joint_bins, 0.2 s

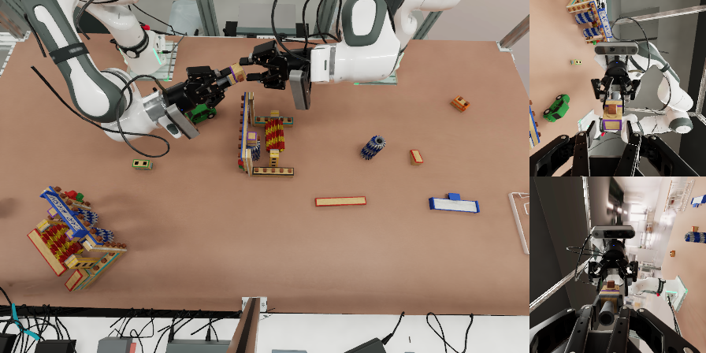R joints 2 14 20 -126 93 85 -58, 382 -76 400, -36 91 19, 5 23 -97, 32. L joints -5 -1 -35 -126 -96 124 32, 365 -28 409, -13 -96 -26, -5 -25 97, 53. Camera 839 24 935, -32 0 -95, -1 100 0

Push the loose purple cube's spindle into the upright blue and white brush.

128 128 128 128 128 128 128 0 127 130 127 130 128 130 128 155
